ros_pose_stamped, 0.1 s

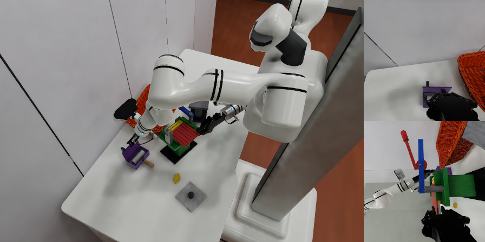R 228 89 139, 49 87 -3, -1 -3 -100, 22. L 468 225 108, 47 -7 -88, -15 -99 0, 0. Camera 59 662 912, 25 -59 -77, -92 -39 0
right_pose: {position: {x: 0.2277, y: 0.0890, z: 0.1387}, orientation: {x: -0.694, y: 0.180, z: -0.179, w: 0.673}}
right_gripper: {position: 0.0219}
left_pose: {position: {x: 0.4679, y: 0.2248, z: 0.1084}, orientation: {x: 0.967, y: -0.072, z: 0.243, w: 0.016}}
left_gripper: {position: 0.0000}

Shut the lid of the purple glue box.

right_pose: {position: {x: 0.2127, y: 0.0630, z: 0.1373}, orientation: {x: -0.702, y: 0.176, z: -0.198, w: 0.661}}
right_gripper: {position: 0.0241}
left_pose: {position: {x: 0.4953, y: 0.2186, z: 0.0989}, orientation: {x: 0.967, y: -0.074, z: 0.243, w: 0.017}}
